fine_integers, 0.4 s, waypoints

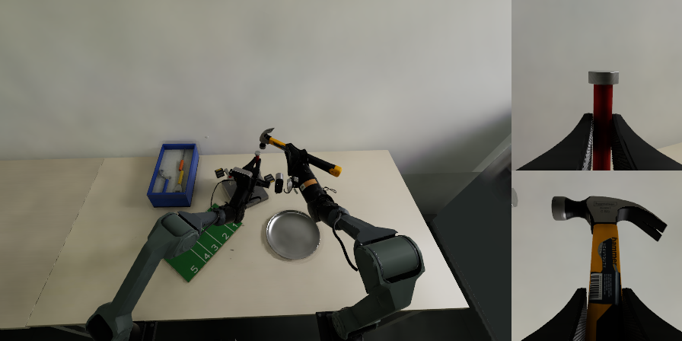R 456 -182 315, 95 29 7, -7 -2 100, 26. L 532 -82 182, 89 -41 21, -42 -91 -1, 13. Camera -111 -55 895, 64 -2 -77, -4 -100 0
45626,-18212,31455,10049,13660,14599,2554,53177,-8188,18198,17463,-3952,21699,1281

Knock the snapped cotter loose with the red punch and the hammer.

41868,-23087,29947,10796,13363,13790,0,53076,-8089,20349,17392,-3952,21761,842
